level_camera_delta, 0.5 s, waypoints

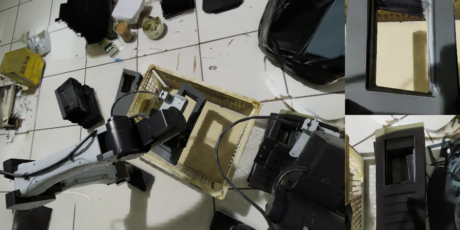R 132 522 25, 20 89 41, 89 1 -45, 98. L -156 565 124, 20 90 39, 89 0 -46, 84. Camera 756, -28 93 25, 96 29 0

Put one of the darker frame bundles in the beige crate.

R498511499502501498500 L499506505506495497459
